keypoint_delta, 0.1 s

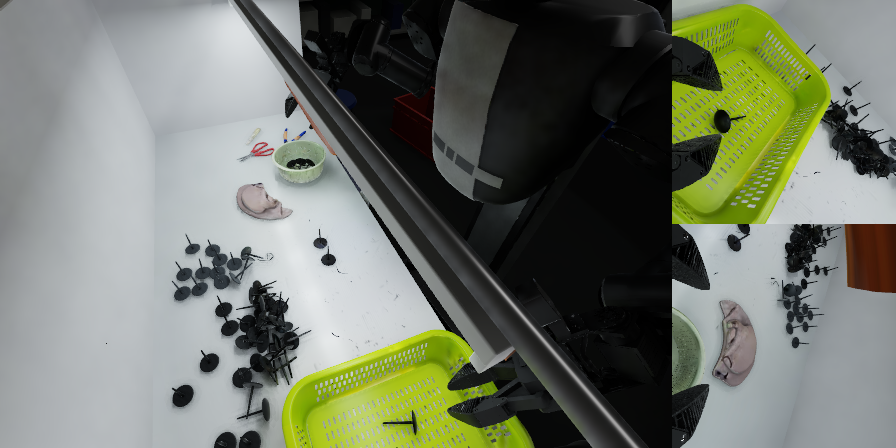R -114 494 846, -52 59 -61, -76 1 65, 92. L 191 579 147, -75 66 -7, 31 44 84, 45. Camera 700, 0 74 68, 100 0 0

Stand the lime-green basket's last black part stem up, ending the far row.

L500500500502502504499498496
